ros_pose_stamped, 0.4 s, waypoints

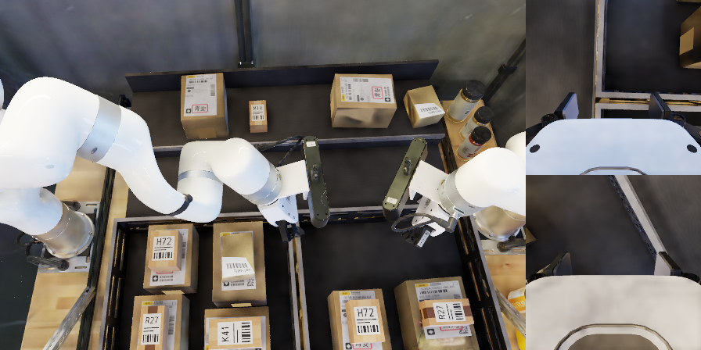R -48 -280 156, 6 10 -99, 85 -52 0, 85. L -19 -21 153, 0 -40 -91, -100 -4 2, 87. Camera -321 50 988, 43 0 -90, -4 -100 -2
right_pose: {position: {x: -0.0481, y: -0.2799, z: 0.1561}, orientation: {x: -0.872, y: -0.486, z: -0.053, w: 0.030}}
right_gripper: {position: 0.0847}
left_pose: {position: {x: -0.0187, y: -0.0206, z: 0.1527}, orientation: {x: 0.707, y: -0.676, z: 0.142, w: 0.150}}
left_gripper: {position: 0.0872}

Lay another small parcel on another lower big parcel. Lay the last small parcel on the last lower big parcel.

right_pose: {position: {x: 0.0976, y: -0.3271, z: 0.1552}, orientation: {x: -0.959, y: -0.283, z: -0.022, w: 0.007}}
right_gripper: {position: 0.0852}
left_pose: {position: {x: 0.1117, y: 0.0101, z: 0.1544}, orientation: {x: 0.709, y: -0.677, z: 0.135, w: 0.140}}
left_gripper: {position: 0.0879}
